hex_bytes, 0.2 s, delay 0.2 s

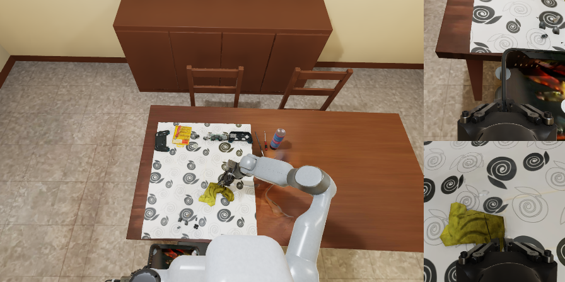R 40 1327 421, -47 88 -5, 20 16 97, 9. L -298 1307 7, 14 86 49, 99 -13 -4, 6. Camera 1347, 0 89 47, 100 0 0

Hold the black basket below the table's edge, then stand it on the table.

8687DC83C7F17FB7F4FFF7B57F5879800800800FFF
